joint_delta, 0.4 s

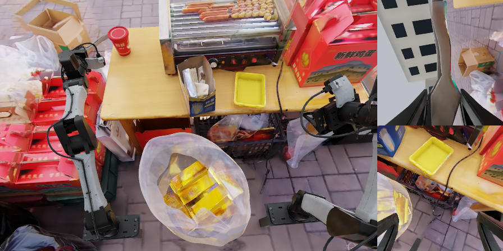R joints -22 67 92 -78 -26 -39, 257 -372 240, 66 21 -73, 40 -91 10, 97. L joints 12 154 141 4 6 98, 735 485 105, 98 9 -16, -17 11 -98, 40. Camera -87 42 816, 48 -1 -88, -7 -100 -2

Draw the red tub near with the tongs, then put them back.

R500500500500500500501 L496571546514566513460
